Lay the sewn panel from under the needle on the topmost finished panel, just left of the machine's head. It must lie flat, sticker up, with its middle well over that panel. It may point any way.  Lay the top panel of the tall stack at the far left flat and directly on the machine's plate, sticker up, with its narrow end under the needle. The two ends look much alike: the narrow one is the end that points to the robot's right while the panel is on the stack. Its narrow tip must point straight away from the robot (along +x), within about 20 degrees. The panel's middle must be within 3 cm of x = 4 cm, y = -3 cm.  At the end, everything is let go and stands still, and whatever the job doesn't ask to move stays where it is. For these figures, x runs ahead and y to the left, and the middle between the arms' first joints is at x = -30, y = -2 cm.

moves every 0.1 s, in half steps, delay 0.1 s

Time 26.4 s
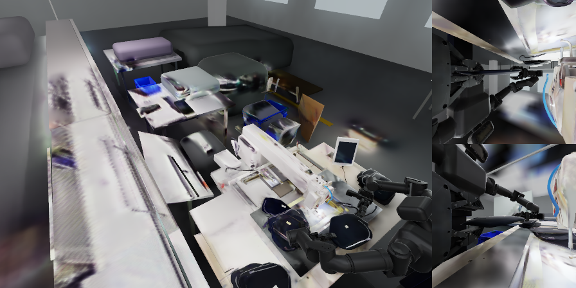C539 R751837463442501419500600501053e842791484 L696837432599500514500400500010e640778370

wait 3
R499500497499498502460
R499500497499498502460
R496500498500500500460
R498500499500500500473
R500500500500500500486
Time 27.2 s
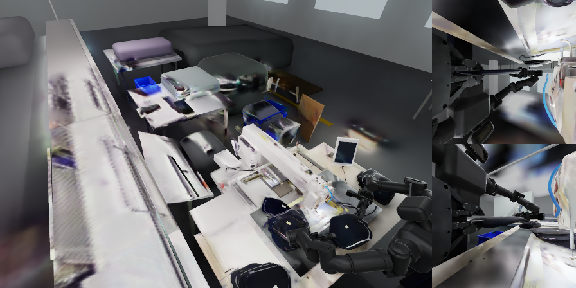C539 R751837463442500418500600500012e842791484 L696837432599500514500400500010e640778370

R500500500500500500492 L501498498501500498492
R500502500500500500492 L501500498500500500491
R500502500500500500492 L500500500500500500491
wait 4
L500500500500500500529
L500500500500500500529
L500500500500500500525
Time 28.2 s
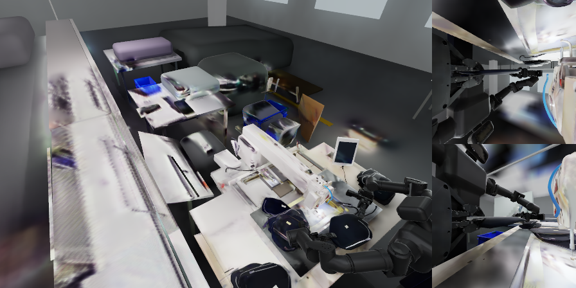C539 R751838463442500418500600500010e842791485 L696837432599500514500400500020e640778370

L500500500500500500510
hold
hold
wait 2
L472500489500492500500
L444500476502484501500
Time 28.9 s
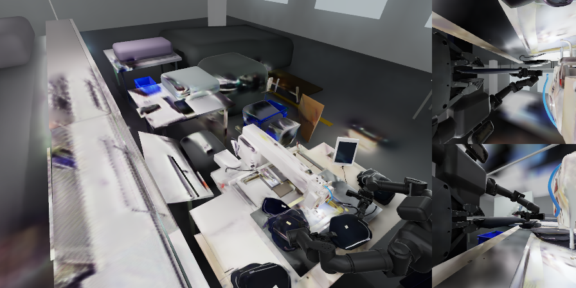C539 R751838463442500418500600500010e842791484 L695837432599500515500400500036e640778369

L456504480499486502500
R509502496500510500490 L461494476499484502500
R519508490500520500490 L454482468500480500500
R529514493500520496490 L452482467500480500500
R534518489500526496490 L464472466500480500500
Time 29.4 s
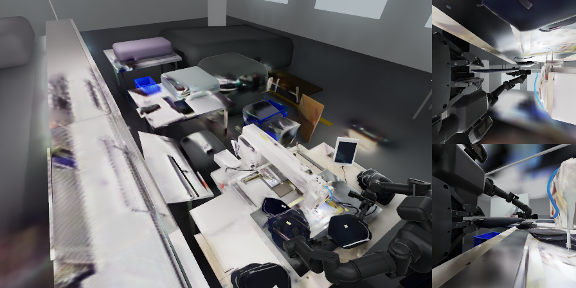C539 R752838461436499423499600499010e847790482 L683835425596500529500400500036e640774357

R536518483501534498490 L465462460500476500500
R537520486500520496490 L474474472500484500500
R531522481498520495490 L491490491
R522522480501532498490 L502496501
R533536465499536493490
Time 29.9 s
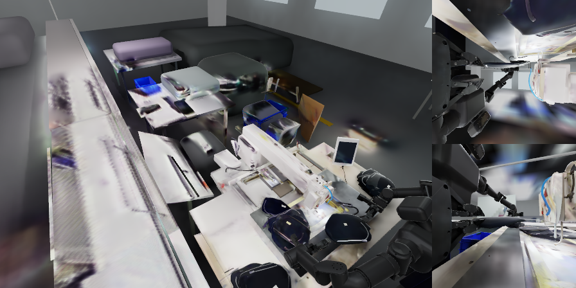C539 R756841458419498441497600501010e860782474 L677830419591500541500400500036e641770345

R530536457498536492490
R523534458498536495490
R521536457497536494490
R514536458497536494490
R510534457498534495490
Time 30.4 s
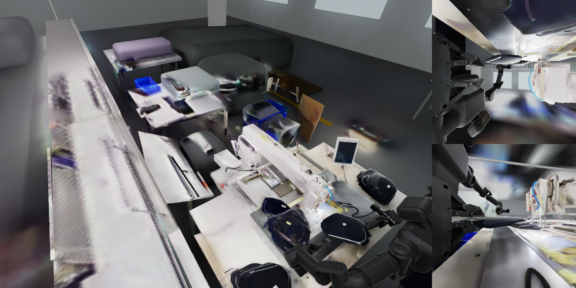C539 R759848451404500471500600501010e869776467 L677830419591500541500400500036e641770345

R502532455497534496490
R492530452495536497490
R485528453494536499490
R480526453496536500490
R477526455496536498490
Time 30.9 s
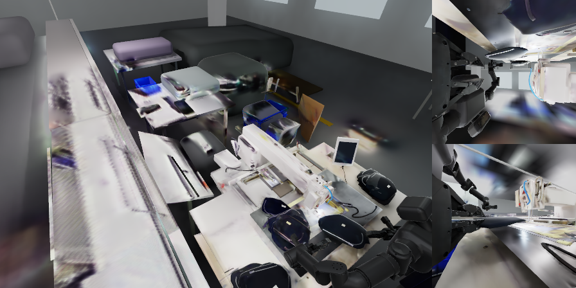C539 R758856443400502504502600501010e870786459 L677830419591500541500400500036e641770345

R476526457496536498490
R473528462496536500490
R469530465496536500490
R462528482497532501490
R459524496497526501490e466560420
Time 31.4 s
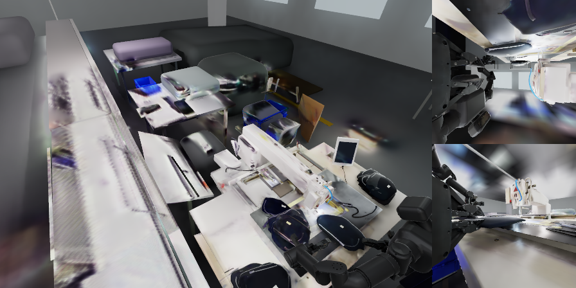C539 R751863436407503535503600499010e866806441 L677830419591500541500400500036e641770345

R473514503500514500490e480530453
R483506514500506500490
R485506524
R483504527501502498490
R488502518
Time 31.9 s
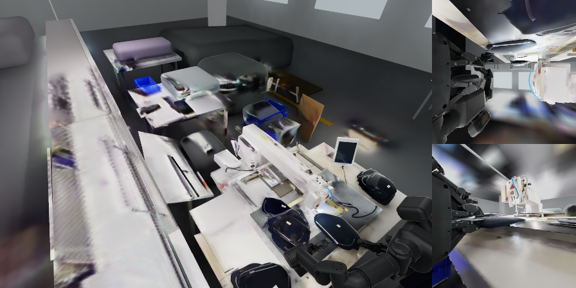C539 R745866438410503544503600498010e862813432 L677830419591500541500400500036e641770345

R490502515
R491502516
R490504518
R490504518
R490504518
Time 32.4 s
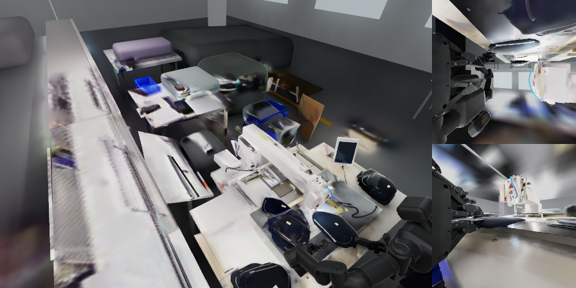C539 R743865441410503544503600498010e861814433 L677830419591500541500400500036e641770345

R491504516
R496504511
R498504508
R500504504
R500504504
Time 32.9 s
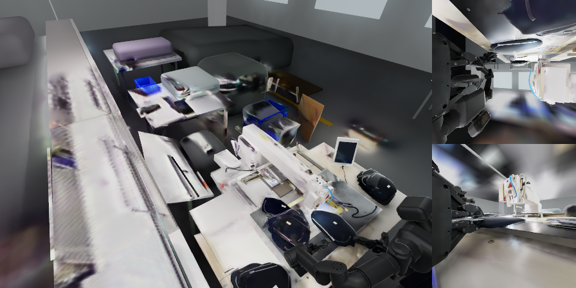C539 R741866443410503544503600498010e860814434 L677830419591500541500400500036e641770345

R501504503
R501502503
hold
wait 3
R501508503494500490530
R499514502489500478530
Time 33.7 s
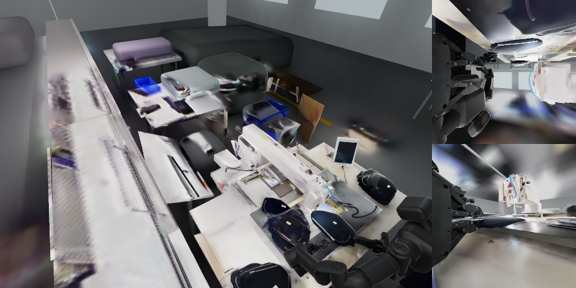C539 R741866444411506545505600497012e860814435 L677830419591500541500400500036e641770345

R500510500488500475524
R501512498487500474510
R517514489490500481505
R533510482496500491500
R544510474
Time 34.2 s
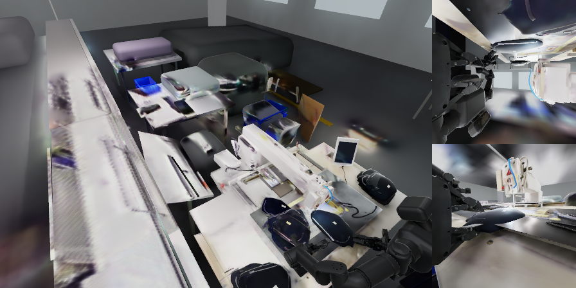C539 R741868444413524544521597489037e862812437 L677830419591500541500400500036e641770345

R548510471
R550504471
R549498470
R533496477
R535474478
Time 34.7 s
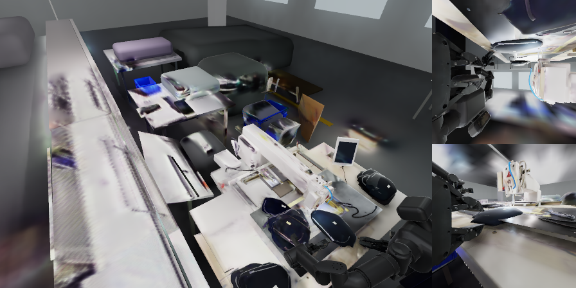C539 R751868439414526544523597489039e867807436 L677830419591500541500400500036e641770345

R546452475
R533466477
R514490487
R502496496
R502496496
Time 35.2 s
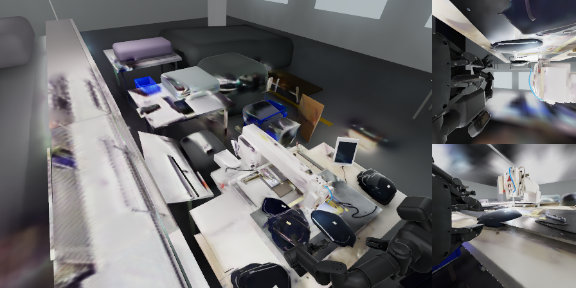C539 R757862436414526544523597488039e870802436 L677830419591500541500400500036e641770345

R501496498
R501496498
R501496498
hold
hold
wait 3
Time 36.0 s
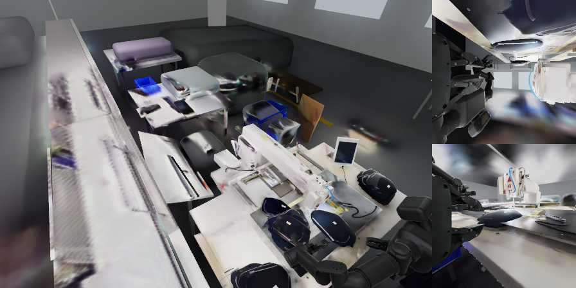C539 R757862435414526544523597488039e870802436 L677830419591500541500400500036e641770345

hold
hold
hold
hold
hold
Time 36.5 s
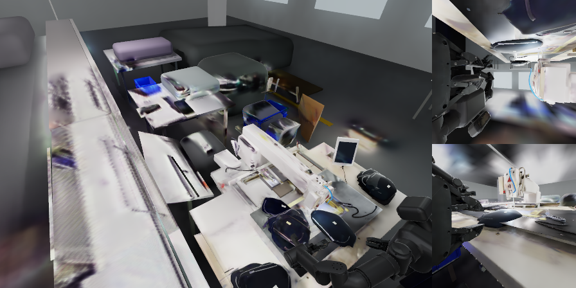C539 R757862435414526544523597488039e870802436 L677830419591500541500400500036e641770345

hold
hold
hold
hold
